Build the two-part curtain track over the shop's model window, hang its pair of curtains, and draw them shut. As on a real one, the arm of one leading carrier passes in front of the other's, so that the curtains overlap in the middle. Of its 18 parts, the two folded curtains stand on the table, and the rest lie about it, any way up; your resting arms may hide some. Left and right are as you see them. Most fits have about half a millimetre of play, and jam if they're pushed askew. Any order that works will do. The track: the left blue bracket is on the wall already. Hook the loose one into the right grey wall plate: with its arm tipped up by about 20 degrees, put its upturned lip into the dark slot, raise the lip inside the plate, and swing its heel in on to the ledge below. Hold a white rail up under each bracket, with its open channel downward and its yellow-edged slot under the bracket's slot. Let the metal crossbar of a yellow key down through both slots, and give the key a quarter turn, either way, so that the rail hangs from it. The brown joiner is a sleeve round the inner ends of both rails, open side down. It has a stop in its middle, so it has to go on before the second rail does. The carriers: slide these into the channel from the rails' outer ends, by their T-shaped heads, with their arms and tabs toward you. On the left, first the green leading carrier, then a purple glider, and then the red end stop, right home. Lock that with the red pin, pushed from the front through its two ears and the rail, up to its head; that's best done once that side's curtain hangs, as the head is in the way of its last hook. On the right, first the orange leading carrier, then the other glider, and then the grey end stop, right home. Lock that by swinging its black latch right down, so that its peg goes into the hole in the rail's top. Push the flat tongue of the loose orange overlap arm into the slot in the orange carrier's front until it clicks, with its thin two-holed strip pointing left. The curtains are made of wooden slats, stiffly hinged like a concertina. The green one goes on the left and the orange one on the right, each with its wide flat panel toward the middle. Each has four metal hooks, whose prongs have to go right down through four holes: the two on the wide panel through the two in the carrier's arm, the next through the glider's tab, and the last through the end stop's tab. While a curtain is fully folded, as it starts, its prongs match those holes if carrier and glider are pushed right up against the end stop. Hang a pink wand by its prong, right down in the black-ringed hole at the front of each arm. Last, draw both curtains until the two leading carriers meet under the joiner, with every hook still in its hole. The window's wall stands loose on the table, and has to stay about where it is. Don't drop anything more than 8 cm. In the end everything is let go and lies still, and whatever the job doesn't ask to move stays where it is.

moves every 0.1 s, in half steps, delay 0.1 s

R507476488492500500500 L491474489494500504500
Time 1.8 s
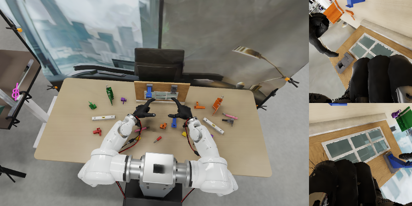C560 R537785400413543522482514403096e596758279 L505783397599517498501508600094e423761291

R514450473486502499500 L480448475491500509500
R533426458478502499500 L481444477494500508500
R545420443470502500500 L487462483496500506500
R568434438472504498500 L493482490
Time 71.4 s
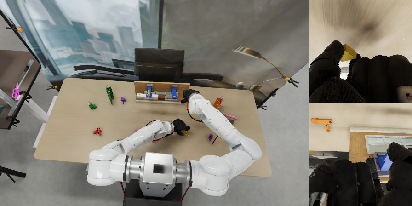C560 R555756401453588507452482414034e618728309 L560811369547580463561501579024e448761317

R617522453501528510500 L502490506
R619530453500528508500 L502492506
R619536453502526506500 L502492506
R617544453502522504500 L502492506
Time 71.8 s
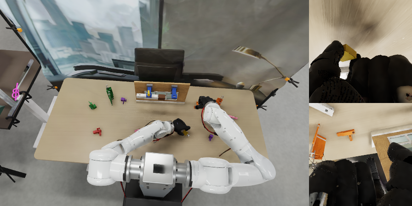C560 R581760391449584520436479426034e626726284 L560811369548580463561500579024e448761318

R615548451502520504500e495498390 L500496504
R615556451504518504500e477522393
R615564449506518504500
R611572449506516504500
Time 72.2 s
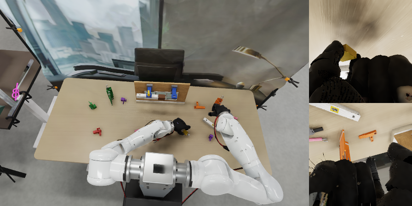C560 R600767384449581529430481431034e625726266 L560810370548580464561500580024e448761318

R607574451508514504500
R601582454510510501500
R595590454512506501500
R584602457514500501500
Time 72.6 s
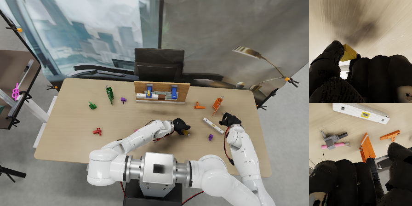C560 R620781376450578538427486433034e617732252 L560810370548580464561500579024e448761318

R576610459516496499500
R550612465516492499500
R530604472516490499500
R515580483512492499500
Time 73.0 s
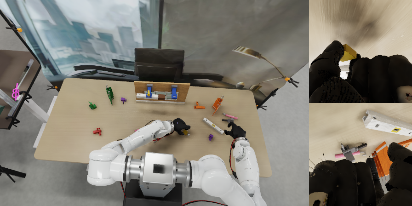C560 R632801370448572546431496428034e612737250 L560810370548580464561500579024e448761318

R507556490508494500500
R500526498
R500512498
R498504500
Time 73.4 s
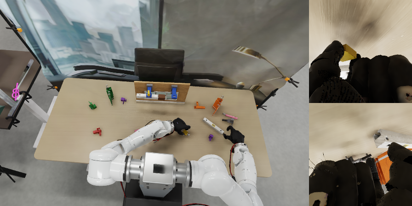C560 R634810368447570548434501425034e610741253 L560810370548580464561500579024e448761318

R498504498
R498504498
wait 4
R491514509
R483524515
R481524517
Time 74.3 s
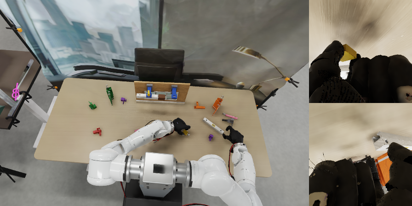C560 R632812369447570547434501425034e610742254 L560810370548580464561500579024e448761318

R485518515
R489514513
R493508508
R494508506
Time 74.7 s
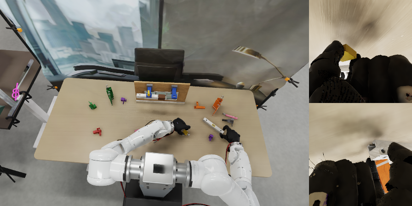C560 R630815371447570547434500425034e608745257 L560810370548580464561500579024e448761318

R494508506
R493510508
R493510508
R492508506
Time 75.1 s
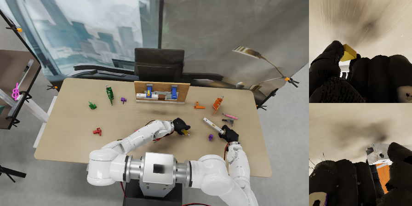C560 R628817373447570548434501425034e608746258 L560810370548580464561500579024e448761318

R496504504500500500464
R500502502500500498464
R502500500500500498486
R500502500498500500486
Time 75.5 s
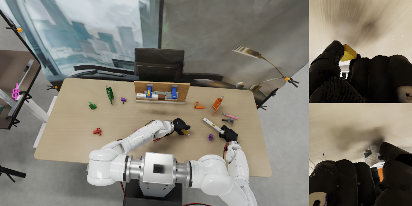C560 R627818373447570548434501425018e607747259 L560810370548580464561500579024e448761318

R500502500498500500486
hold
hold
hold
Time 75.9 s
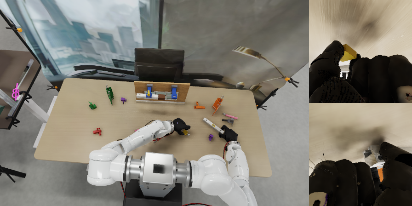C560 R627818374447570548434501425018e608746259 L560810370548580464561500579024e447761317

hold
R500474498 L489482511512496493490
R500446498 L477466523525492488490
R483416515504486500490 L464450534537486484490
R462402530504472500490 L458438539543482479490
R439408546504470500490 L452436541545482477490
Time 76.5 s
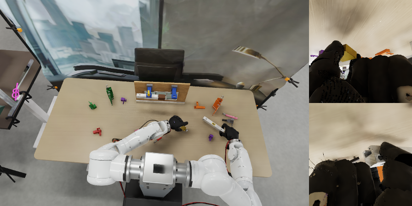C560 R624808374444571543439499421018e611742256 L555802376558580485553477581024e441761314

R421418557504472500490 L452438541547484479490
R408428562502474502490 L453438543547482479490
R404432566504476502490 L453438543545482477490
R402436566504476502490 L453438543545482479490
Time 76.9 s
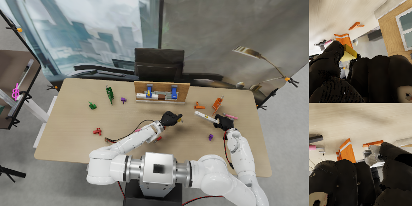C560 R609794384436571531455499411018e616739261 L545788386570569520537442573024e433761309

R400438566504478502490 L451442545545480479490
R402438568504478502490 L453442547545482479490
R400440568504478502490 L453444547545482479490
R400440570506476502490 L459448545541482481490
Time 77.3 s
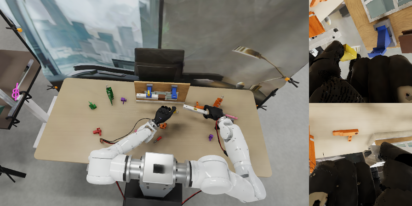C560 R587783398432570519471498404018e616742275 L534772396575541552514413548024e434762308

R396440568506474502490 L463454542537484484490
R408446564504476502490 L474466532527488488490
R417450557504476504490 L483478523516492493490
R444462541504478502490 L495488510508496496490
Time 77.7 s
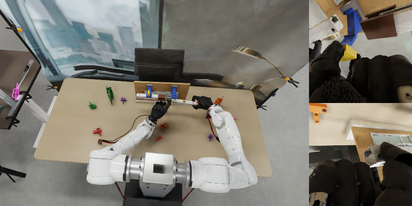C560 R570775408429570509486499401018e613744288 L529765402573523564504405531024e438763310

R464472528502482502490 L498496504
R485484517502492502490
R494490508
R498494502
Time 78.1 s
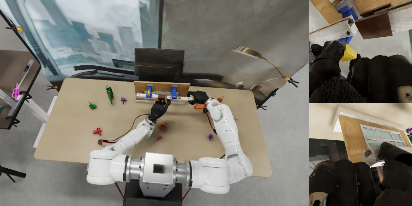C560 R564771413428569502496500400018e611745297 L528764403573521565502404529024e440763310

R498494502
R498494502
R498494502
R498496502
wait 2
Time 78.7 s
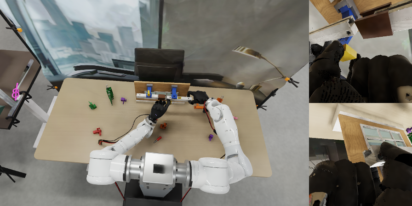C560 R564771413428569503496500400018e611745297 L528764403573521565502404529024e440763310

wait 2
R496496500498500500490
R492494500494500500490
R490492501494498500490
R488490501494498500490
R490494501
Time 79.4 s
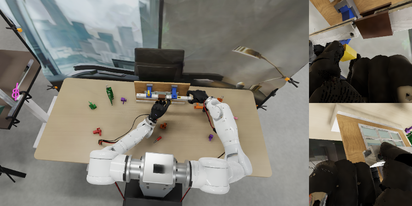C560 R562770413428569500497496400018e611745298 L528764403573521565502404529024e440763310

R490498501
R490502501
R490500499
R490500499
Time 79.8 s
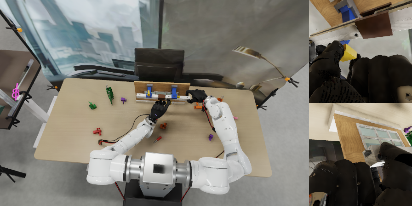C560 R561769413427569499497496400018e610745299 L528764403573521565502404529024e440763310

R490500499
R490502499
R488502499
R486500499
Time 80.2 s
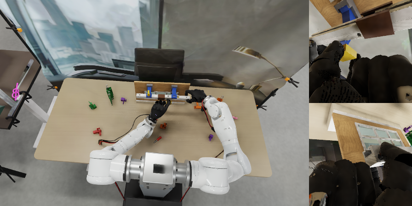C560 R560769414428569500496496400018e610745299 L528764403573521565502404529024e440763310

R484498499
R486498499
R488498499500500498490
R488498499
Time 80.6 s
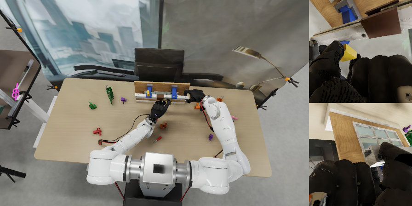C560 R558769414428569500496496400018e609745300 L528764403573521565502404529024e440763310

R486496499
R500500500
R500500500500500500490
hold
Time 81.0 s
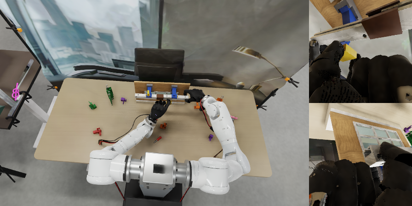C560 R557769414428570500496496400018e609745300 L528764403573521565502404529024e440763310

hold
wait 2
R502502498
R508502498498500498490
R510502497
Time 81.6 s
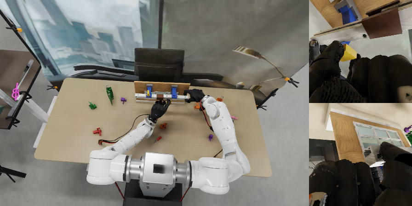C560 R558769414428570500496495400018e609745300 L528764403573521565502404529024e440763310

R512500497498502496490
R508500498
R504500500
R504502500
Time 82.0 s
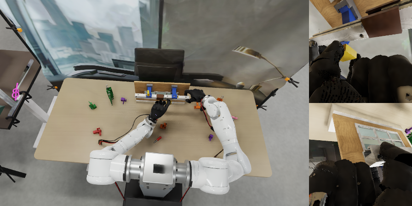C560 R559769413429571499495494400018e610745300 L528764403573521565502404529024e440763310

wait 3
R502504498
R498506498
R496506498
R494502500
R494502500
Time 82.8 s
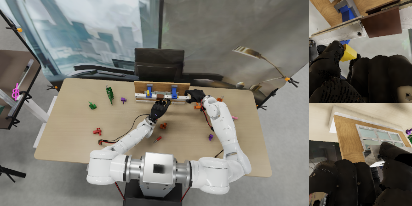C560 R559770413430571500495494400018e610745299 L528764403573521565502404529024e440763310

R492500500
R492500500
R490498501
R492498500
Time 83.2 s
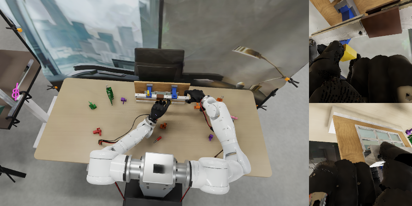C560 R558770413430571499495494400018e609745300 L528764403573521565502404529024e440763310

R492498500
R494500500
R494500500
R496500498500498502490
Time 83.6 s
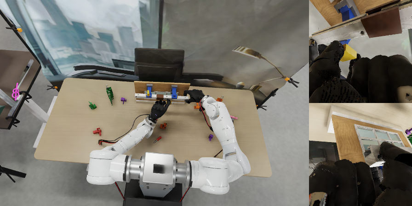C560 R558770413430571499495494400018e609745300 L528764403573521565502404529024e440763310

R496498498
R496500500
hold
R494500500
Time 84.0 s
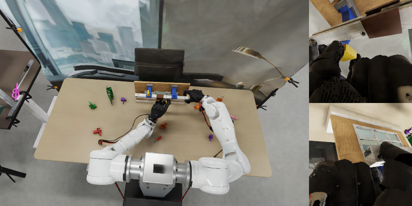C560 R557770413429571499495494400018e609745300 L528764403573521565502404529024e440763310

R494500500
R494500500
R494500500
R492496500500500498490
